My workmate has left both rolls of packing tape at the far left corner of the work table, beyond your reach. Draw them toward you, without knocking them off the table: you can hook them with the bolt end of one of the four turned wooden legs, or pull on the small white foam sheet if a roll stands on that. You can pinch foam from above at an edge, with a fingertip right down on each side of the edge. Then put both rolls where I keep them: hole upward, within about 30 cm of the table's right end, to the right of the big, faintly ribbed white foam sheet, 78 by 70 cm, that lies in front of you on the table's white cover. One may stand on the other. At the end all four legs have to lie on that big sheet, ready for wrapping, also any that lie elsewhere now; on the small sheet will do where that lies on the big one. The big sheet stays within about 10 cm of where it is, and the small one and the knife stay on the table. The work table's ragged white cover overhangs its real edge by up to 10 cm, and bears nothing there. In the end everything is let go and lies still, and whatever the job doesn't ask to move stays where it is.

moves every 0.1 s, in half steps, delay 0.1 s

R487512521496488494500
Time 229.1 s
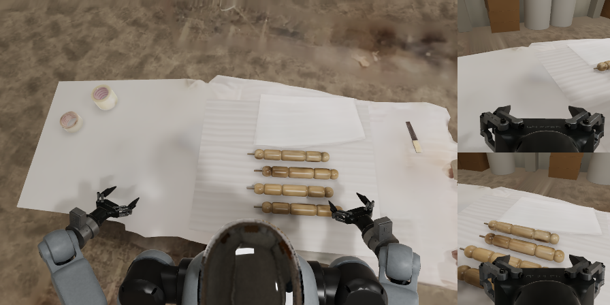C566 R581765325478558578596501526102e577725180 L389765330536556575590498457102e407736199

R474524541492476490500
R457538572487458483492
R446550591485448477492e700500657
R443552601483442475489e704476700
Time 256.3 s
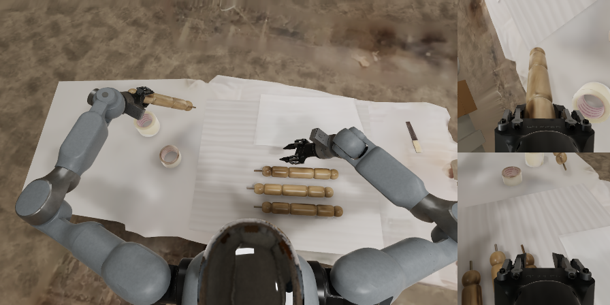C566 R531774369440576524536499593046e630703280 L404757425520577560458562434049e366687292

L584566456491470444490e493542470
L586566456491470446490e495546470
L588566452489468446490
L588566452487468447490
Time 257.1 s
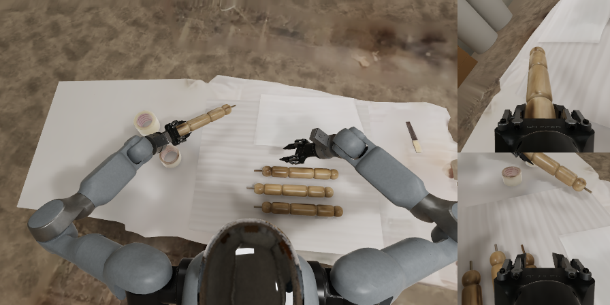C566 R531774369440576524536499593046e630703280 L439785405545561566543549425049e366703282

L597562445484464451490e523578473
L596558447482462451490
L598554447484462451490
L596554447484462453490
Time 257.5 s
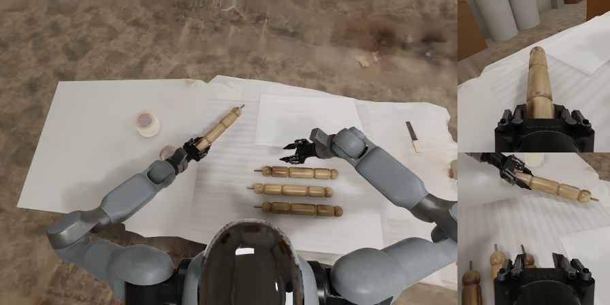C566 R531774369440576524536499593046e630703280 L457798395546552572576519437049e371717277

L564564463489478471490
L533568484495492486490e539560480
L496554504e529542485
L492540504
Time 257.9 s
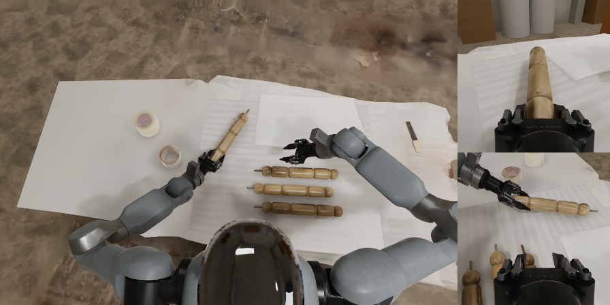C566 R531774369440576524536499593046e630703280 L469811388546549574585500448049e378730274

L496512508502498500526
L498502506502500500526
L498502502502500500523
L498504500500500502508
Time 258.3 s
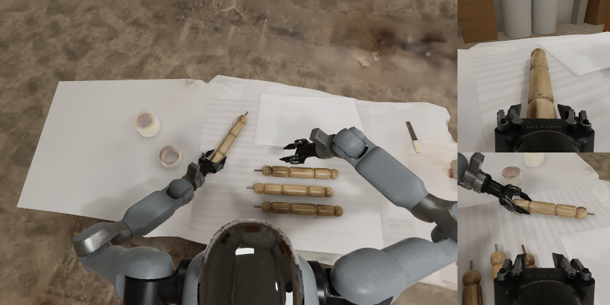C566 R531774369440576524536499593046e630703280 L469814389545548575586499449070e380732273

L500506498
L500504498
hold
hold
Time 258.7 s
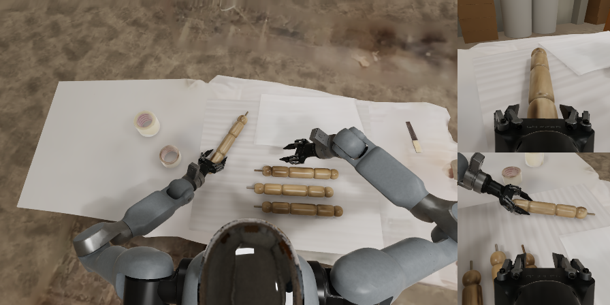C566 R531774369440576524536499593046e630703280 L468814389545549575586500449074e379732273

hold
L500474498
L498448500
L466424506496512504500
L434418507492522508500
L389440517491528516491
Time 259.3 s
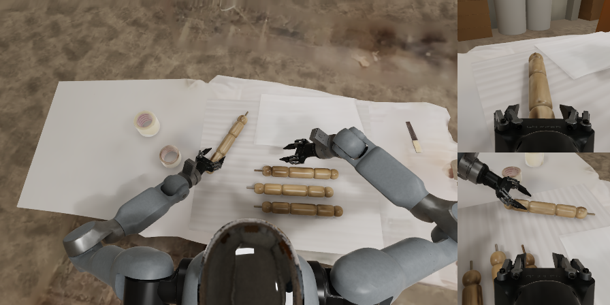C566 R531774369440576524536499593046e630703280 L464805388548552570583500444074e374725273

L380470510487534519491e462434502
L362492513485534521488e478452507
L355492519485532521492
L355490519487534521490
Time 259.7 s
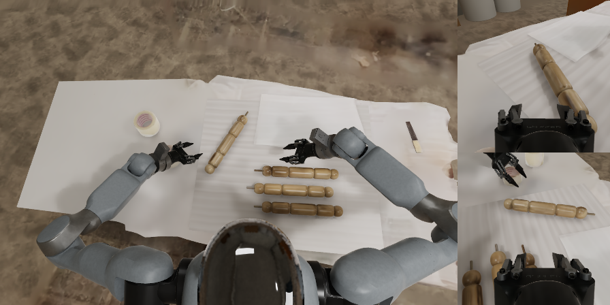C566 R531774369440576524536499593046e630703280 L442799388557565550564503424063e367712275

L353492517487532521493
L357496517485530521490
L365494517485530519493e531504569
L395494515489522515494e531506559
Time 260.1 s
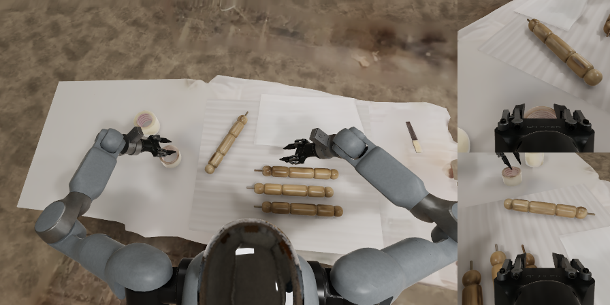C566 R531774369440576524536499593046e630703280 L416797389557577527541502409051e368707284

L421496514492512508500
L460498508496506504500
L484502505
hold
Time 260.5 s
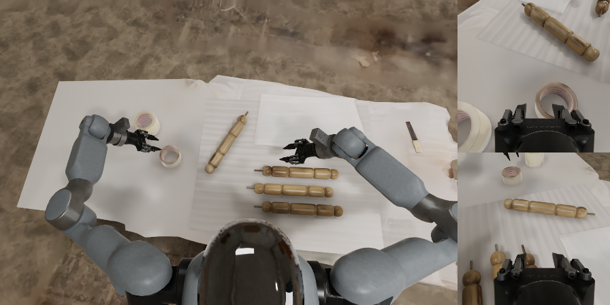C566 R531774369440576524536499593046e630703280 L403797391555582519533500405047e373708292

hold
hold
L514514505
L527526511
L539546512
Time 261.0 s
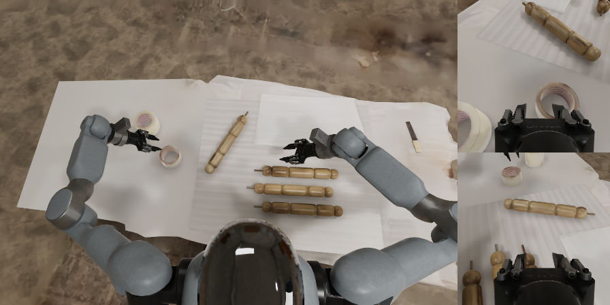C566 R531774369440576524536499593046e630703280 L406799393555582519532500405047e375709294

L537558512
L522554505
L504542500
L490530500
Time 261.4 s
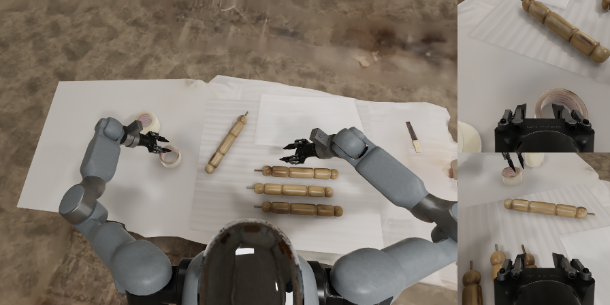C566 R531774369440576524536499593046e630703280 L412808394555581518532500405047e379713297

L494526498
L498514500500498500460
L498506498500498500460
L498500500500500500464
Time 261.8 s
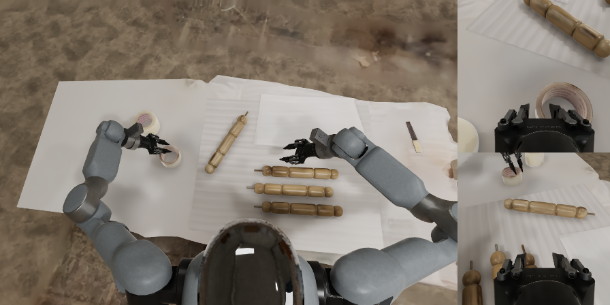C566 R531774369440576524536499593046e630703280 L411812394555582519533500405027e380715298

L498500500500500500484
L498500500500500500486
L498500500500500500486
R482502495498498498500 L500472500500500500486
R462502492498496496500 L502444500
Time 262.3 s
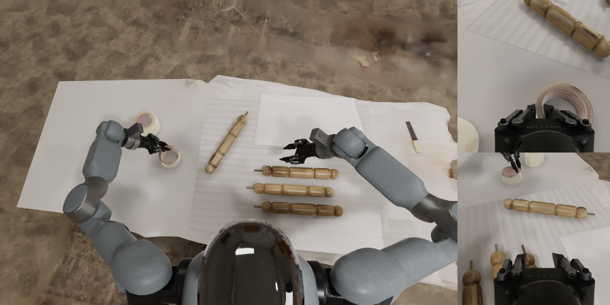C566 R531774369441577524536499593046e629704281 L411811394555582518533499406015e379714297

R427500486500492494500 L548426500
R409500482498490492500 L596424497504504498490
R401500479498488494500 L638444489502508498490
R407500482500490494500e468444586 L643460485502508498490
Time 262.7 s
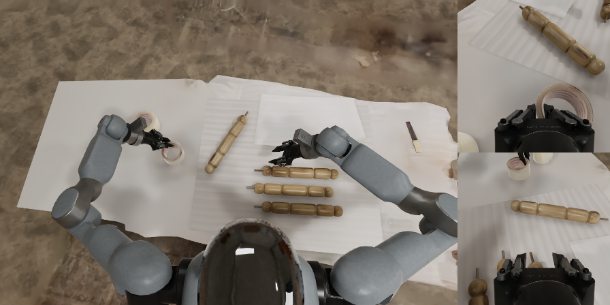C566 R518775366443580520532499595046e625705289 L420799393554582519534499406015e375711294

R435502485500492494500e475436571 L645468485502508498490
R457502488500492494500 L645470483502508498490e522532509
R480502495 L645468485502508498490e531538515
R490500498e493468520 L643466485502506498490
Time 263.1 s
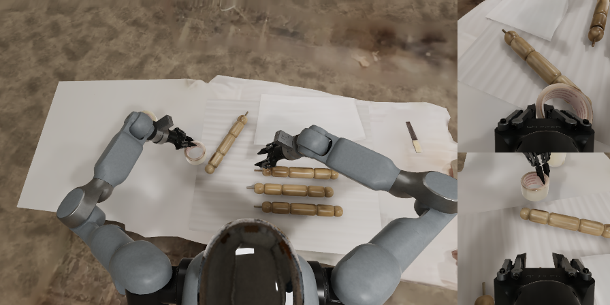C566 R506775363445582517527499596046e620697300 L447794390554582517530500405015e378714295

Re499458516 L640464487502506498490
R504502504 L640464487502506498490
L640466487502506498490
L638468487502506498490
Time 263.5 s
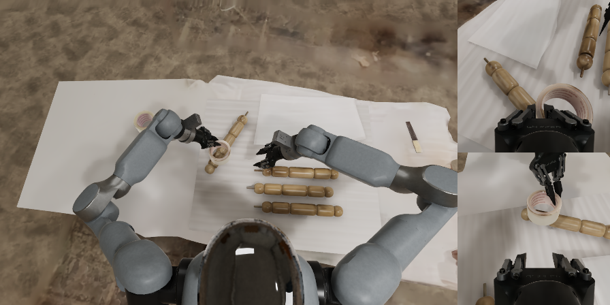C566 R505775363445582517527499596046e620692303 L474789388555582516528499404015e385719301

Re497460514 L632476488502506498490
Re495452518 L626484488
R506500504 L572516493e517442555
L520542497e513480523
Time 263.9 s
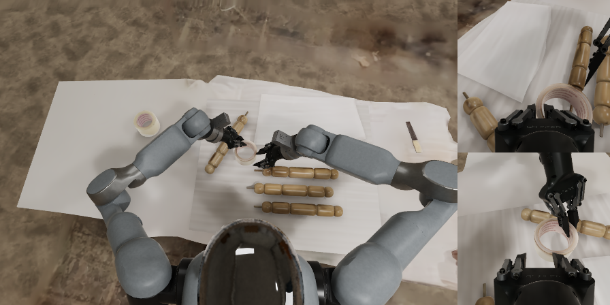C566 R505775364445582517527499596046e619688305 L500785385557581515525499403015e393716311

L494538500
Re496472510 L500510500
Re496474510 L504494504
L504494504
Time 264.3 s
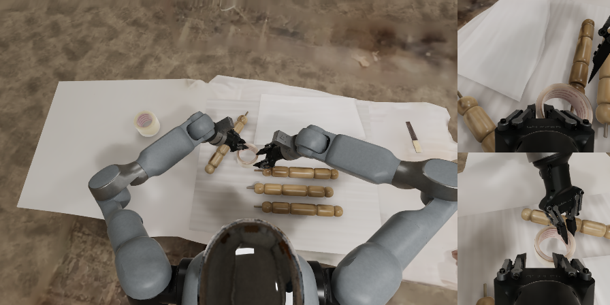C566 R505775363445582516527499596046e619687305 L500791385556582514525500403015e394714313

L504494502
L504494502
L504496502
L502496502
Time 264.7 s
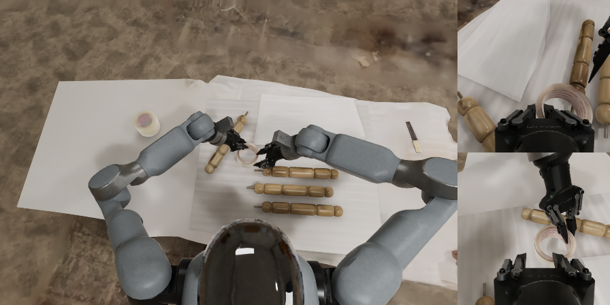C566 R505775363445582516527499596046e619686305 L500791385556582514525500403015e394714313

hold
hold
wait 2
R480504505
R461506512
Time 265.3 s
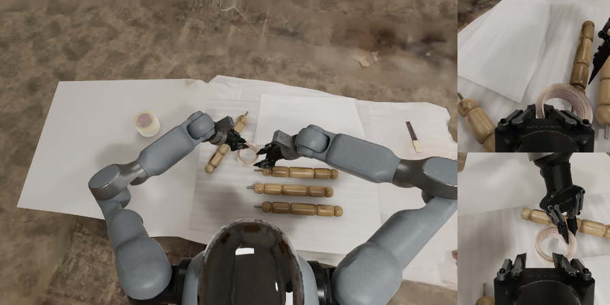C566 R504775364445582517528499596046e617686307 L500790385556581515525500403015e394714313

R447532513
R445556515e446512551
R466564506e456506540
R490558502
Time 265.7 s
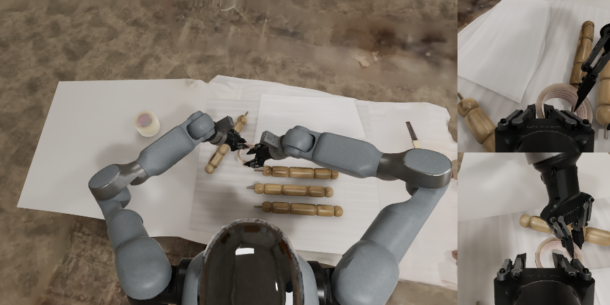C566 R495782366444581517527499596046e611688313 L500790385556581515525500403015e394714313

R504542504
R502534498
R502516500500500498460e490488510
R500506500500500498460e491478512
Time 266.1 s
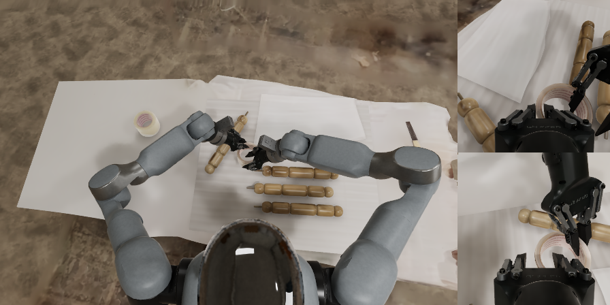C566 R494790367445582516528499596041e607690316 L500790385556581515525500403015e394714313

R500498502500500500464
R502502500500500500484
R504504500500500500485
R504502500500500500485
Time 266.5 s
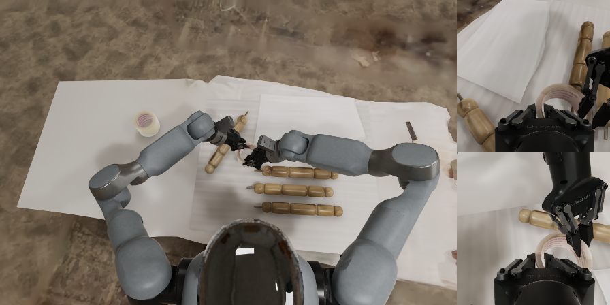C566 R494789367445582516527499596015e606687317 L501790385556581514525500403015e394714313

R504502500500500498485
R504502500
R504502500
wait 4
L498502500500502502532
L498502500500502502532
L500500500500500500527
R490492500 L504500496498500500509
R492494500 L504500496
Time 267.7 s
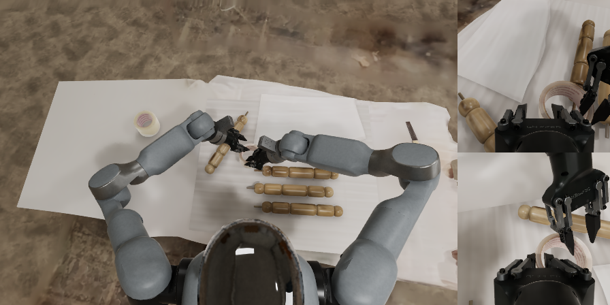C566 R495791367446583516528499596015e606687317 L500790386556582514525500403045e394713313

R494496500 L504500498
R496498498
R496498498
L492472498
L482446497
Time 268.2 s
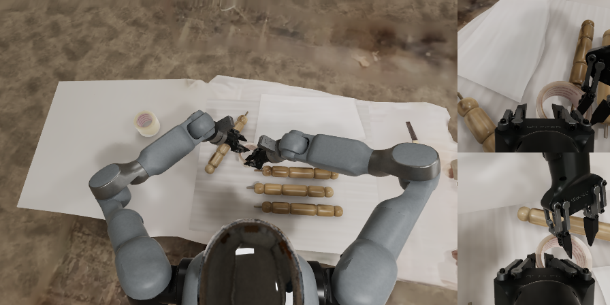C566 R495790367446582517527499596015e606687317 L500790385555582514525499403046e393712313

L442434509502482498500
L409440516502464498500
R528502499500504502490e514478491 L373480522502450504500e418402458
R558502497500510502490e533474476 L373504524502446504500e433440449
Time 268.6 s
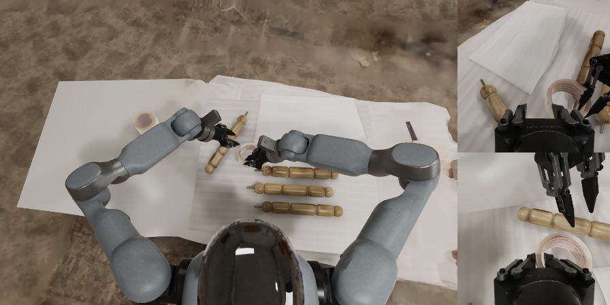C566 R495790367445582517527499596015e608687316 L486779389553581524543499410046e383701309

R610508497500516498490 L371522520498444502500
R630508494500518498490 L373516526500442500500
R642508493500520498490 L373514528500440500500
R640506491500520500490 L373516526500442500500e472494457
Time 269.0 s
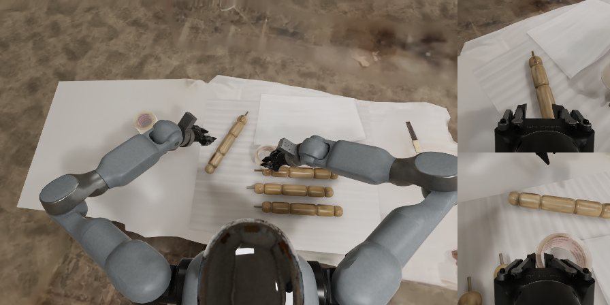C566 R515791366447582522537499593015e618683306 L459781395538581544576500435046e372695298

R642506493498520500490e569504399 L373514528500442500500e478490467
R642508493498520498490e561508397 L369516528500440502500
R642508495500522500490 L369516530500440502500
R642506495500522500490 L365518531498440500500
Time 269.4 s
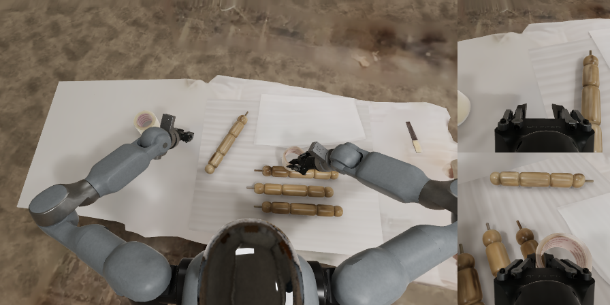C566 R542792364450582529549499587015e631682287 L433784401516581556596500473046e368695291

R646510493500522498490 L363516533500438500500
R648508495500522498490 L361514533500438502500
R648508495500522500490e522504419 L363516531500440502500
R650508497500522500490e516506425 L365516533500440500500
